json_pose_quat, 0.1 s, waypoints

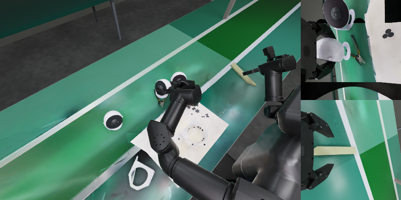R 263 -672 44, 46 -18 -87, -37 -93 0, 108. L 588 -54 90, 82 -3 -58, 10 99 9, 92. Camera 232 367 807, 39 -35 -85, -67 -75 0
{"right": {"position": [0.263, -0.672, 0.044], "rotation": [0.048, 0.949, -0.183, 0.254], "gripper": 0.108}, "left": {"position": [0.588, -0.054, 0.090], "rotation": [0.460, 0.065, 0.885, 0.018], "gripper": 0.092}}

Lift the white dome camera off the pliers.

{"right": {"rotation": [0.045, 0.949, -0.179, 0.257]}, "left": {"position": [0.588, -0.053, 0.091], "rotation": [0.463, 0.066, 0.884, 0.016], "gripper": 0.050}}
